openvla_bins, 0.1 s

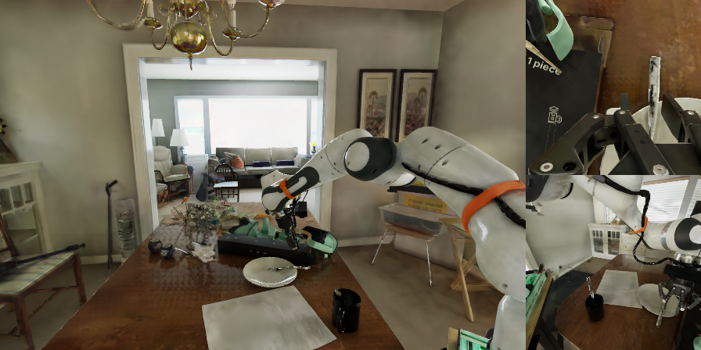R 141 313 1070, 35 92 14, -16 21 -96, 37. Camera 605, 0 -98 -18

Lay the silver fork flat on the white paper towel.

128 128 128 128 128 128 106
